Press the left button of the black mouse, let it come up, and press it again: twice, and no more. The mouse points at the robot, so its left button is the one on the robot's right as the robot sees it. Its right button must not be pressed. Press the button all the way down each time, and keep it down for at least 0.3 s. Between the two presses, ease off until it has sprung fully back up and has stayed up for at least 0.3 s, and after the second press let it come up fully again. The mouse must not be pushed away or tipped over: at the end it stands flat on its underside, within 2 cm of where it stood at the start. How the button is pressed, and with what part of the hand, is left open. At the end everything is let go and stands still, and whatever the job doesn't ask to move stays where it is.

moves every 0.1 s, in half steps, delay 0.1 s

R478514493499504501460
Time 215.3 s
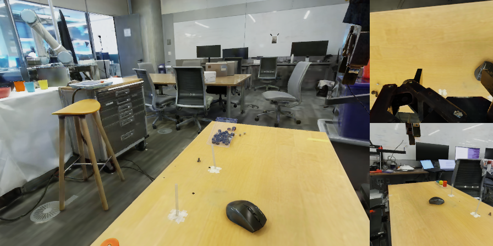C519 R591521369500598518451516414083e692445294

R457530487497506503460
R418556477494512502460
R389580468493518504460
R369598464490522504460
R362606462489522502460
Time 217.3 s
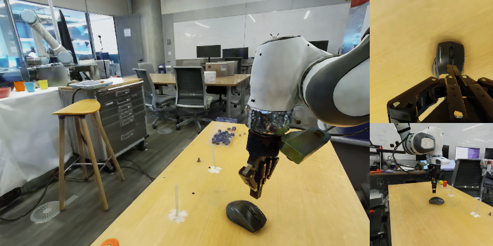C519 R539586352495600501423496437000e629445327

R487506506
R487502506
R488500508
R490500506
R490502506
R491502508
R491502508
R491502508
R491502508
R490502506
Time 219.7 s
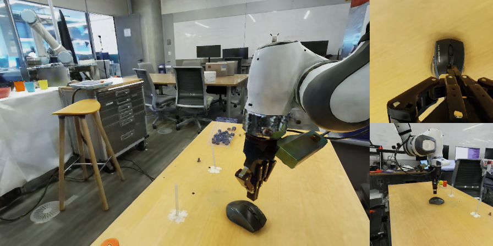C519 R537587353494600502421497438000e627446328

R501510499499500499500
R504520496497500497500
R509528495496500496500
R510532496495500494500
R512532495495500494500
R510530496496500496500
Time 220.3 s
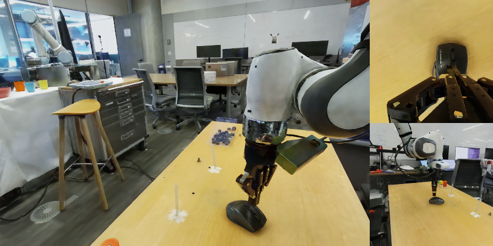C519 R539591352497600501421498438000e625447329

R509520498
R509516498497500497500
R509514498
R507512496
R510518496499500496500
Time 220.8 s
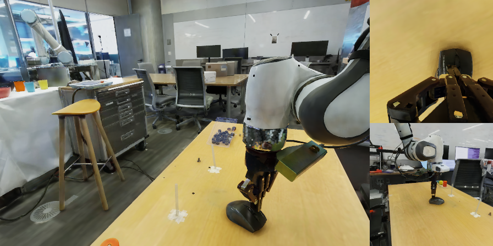C519 R540594352499600500421499439000e623449330

R513522497
R514524495
R514524495
R514524495498500494500
R514524495496500496500
R514524495496500496500
R514524495496500496500
R514524495496500496500
R514524495496500496500
R514524495496500496500
R514524495496500496500
R514524495496500496500
R514524495496500496500
R514524495496500496500
R514524495496500496500
R501502499500500500500
R489480502501500504500
R486468505501500507500
R486460505502500509500
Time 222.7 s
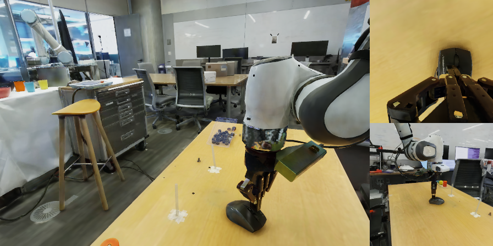C519 R538593352497600500421498439000e623448330

R496464501502500506500
R506472498
R514488495500500500500
R522502491
R526512490498500494500
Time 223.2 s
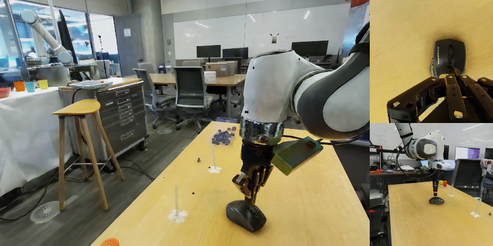C519 R536591353495600501421497438000e624448330

R529516490498500494500
R525516492
R523516493
R519516494499500496500
R517514495
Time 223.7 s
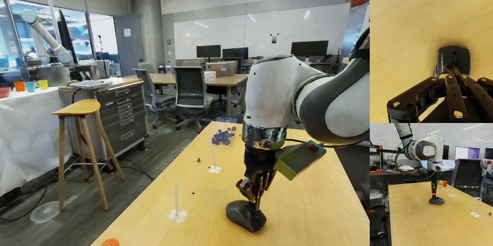C519 R539594352498600500421498438000e623448330

R514514495
R513520497
R513518497
R513518497
R513518497
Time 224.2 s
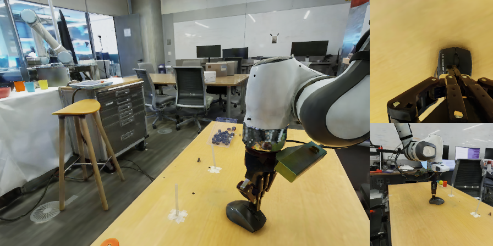C519 R539594352498600501421499438000e623448330

R513518497
R513518497
R513518497
R513518497
R513518497
R513518497
R513518497
R513518497
R513518497
R513518497
R513518497
R504504499500500500500
R494488502501500501500
R486472505502500506500
R477456507502500509500
R486426505502500509540
R499400501502500506540
R530370489500500503540
R561352478499500499540
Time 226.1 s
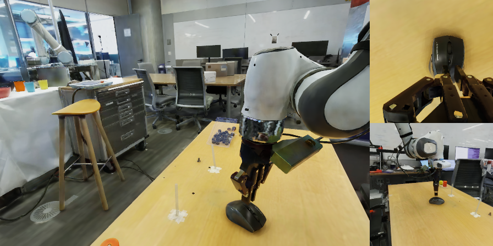C519 R535586354493600503421496439020e628446327

R586358467499498499540
R604370461499496499540
R604400461497494500540
R599426464496494498538
R580450470496494498529
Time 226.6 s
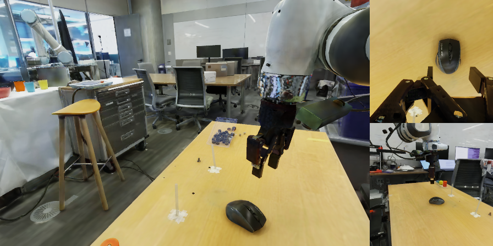C519 R546566351493600504420496440063e645439318

R563466474497494497521
R542478479496494498512
R531486481496494498500
R525488483496494498500
R521490484496494498500
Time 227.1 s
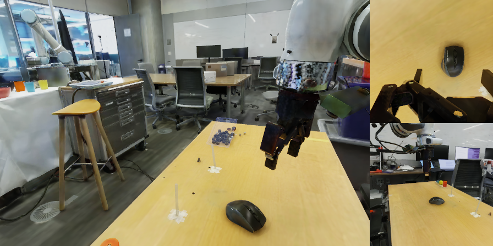C519 R551563349493600504420497440084e653437314

R519488486496494498500
R519488486496494498500
R519488486496494498500
R519488486496494498500
R519488486496494498500
R516488488
R512490492
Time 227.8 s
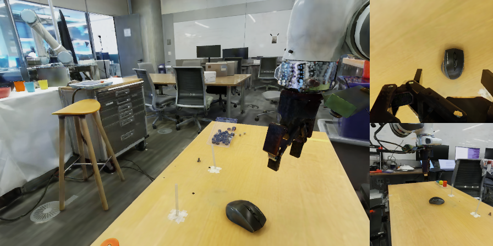C519 R552562348493600502421496439084e654437314

R509492498
R506498500
R504500502
hold
hold
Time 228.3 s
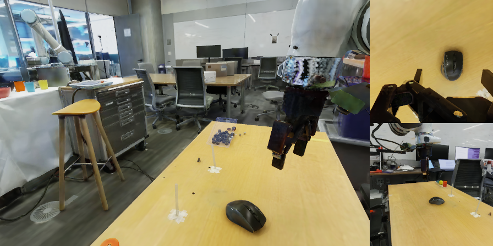C519 R553561347493600502422496438084e655437313

hold
hold
hold
R501500504
hold
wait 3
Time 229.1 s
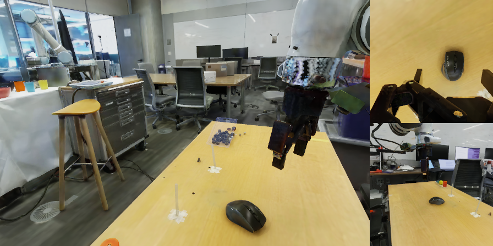C519 R553561348494600502422496438084e655437313

hold
hold
hold
hold
hold
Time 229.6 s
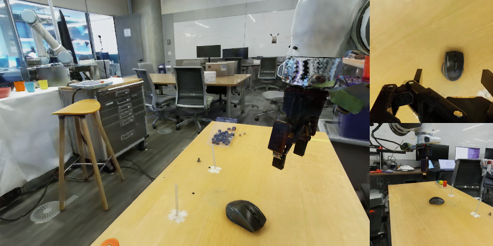C519 R553561348494600502422496438084e655437313

hold
hold
hold
hold
hold
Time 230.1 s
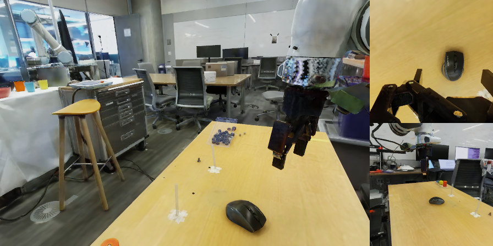C519 R553561348494600502422496438084e655437313

hold
hold
hold
hold
hold
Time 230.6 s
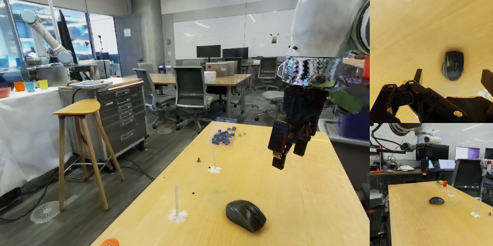C519 R553561348494600502422496438084e655437313

done
